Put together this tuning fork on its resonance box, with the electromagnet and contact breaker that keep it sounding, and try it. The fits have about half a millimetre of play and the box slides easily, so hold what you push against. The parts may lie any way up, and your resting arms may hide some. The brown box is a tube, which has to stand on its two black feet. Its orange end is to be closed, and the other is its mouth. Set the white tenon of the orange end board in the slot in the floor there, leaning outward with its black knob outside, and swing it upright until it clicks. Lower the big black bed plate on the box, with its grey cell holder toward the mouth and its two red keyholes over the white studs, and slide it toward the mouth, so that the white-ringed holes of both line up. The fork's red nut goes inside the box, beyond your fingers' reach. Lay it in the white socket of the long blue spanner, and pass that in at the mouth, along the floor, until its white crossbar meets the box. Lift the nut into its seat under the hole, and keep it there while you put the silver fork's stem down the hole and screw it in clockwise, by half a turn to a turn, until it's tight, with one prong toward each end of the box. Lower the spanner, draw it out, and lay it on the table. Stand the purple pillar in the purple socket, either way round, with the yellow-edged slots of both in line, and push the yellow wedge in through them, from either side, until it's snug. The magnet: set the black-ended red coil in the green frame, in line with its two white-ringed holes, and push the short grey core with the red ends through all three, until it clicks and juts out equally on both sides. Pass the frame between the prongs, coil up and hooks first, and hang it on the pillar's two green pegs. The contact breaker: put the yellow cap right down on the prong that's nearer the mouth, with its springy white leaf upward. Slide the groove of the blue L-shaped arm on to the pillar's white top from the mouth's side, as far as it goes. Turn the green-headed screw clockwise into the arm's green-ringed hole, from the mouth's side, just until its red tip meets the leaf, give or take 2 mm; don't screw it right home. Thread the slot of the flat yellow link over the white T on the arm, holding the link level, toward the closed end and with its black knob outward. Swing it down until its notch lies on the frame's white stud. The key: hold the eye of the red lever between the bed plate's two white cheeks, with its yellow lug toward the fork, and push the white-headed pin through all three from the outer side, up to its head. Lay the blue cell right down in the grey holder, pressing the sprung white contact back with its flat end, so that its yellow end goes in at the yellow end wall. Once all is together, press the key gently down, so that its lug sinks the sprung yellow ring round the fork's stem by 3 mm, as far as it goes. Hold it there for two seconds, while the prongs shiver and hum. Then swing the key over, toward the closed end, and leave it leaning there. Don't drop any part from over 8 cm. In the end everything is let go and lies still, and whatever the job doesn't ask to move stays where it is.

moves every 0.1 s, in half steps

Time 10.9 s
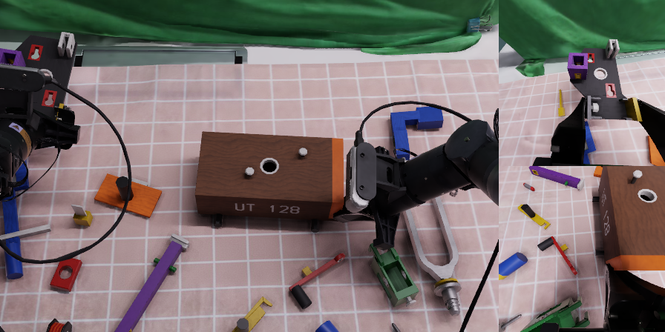C560 R531710349439579504505499600007 L423690383494560580598519494071

R515498519500478500495 L488448505496482528490
R511498513500482500495 L511464491484488523490
R507498510500484500495 L531476480477494518490
R502498504500490500495 L552486474471504512490
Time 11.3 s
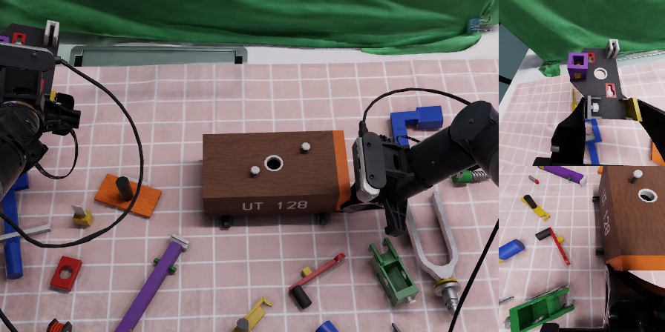C560 R534710352439579498496499600007 L423683382478564574595532500071

R498498498500494502495 L568488473469512508490
R498498496 L584488472468520500490
R496498496 L592488471468524496490
R496498496 L573490479476522496490
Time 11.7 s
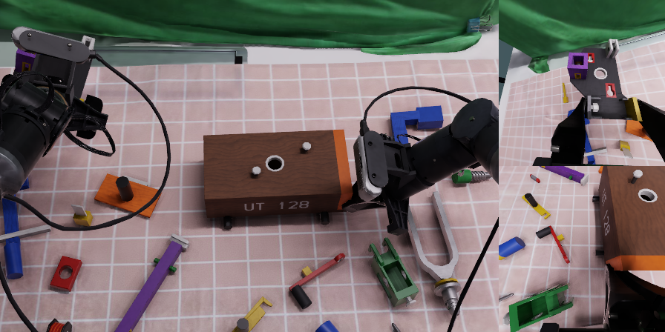C560 R534710352439579498495499600007 L434681377483576562594531487071

R496498496 L575488480477526494490
R496498496 L581488480477530492490
R494498496 L567490485483526493490
R496498498 L573494485483532491490
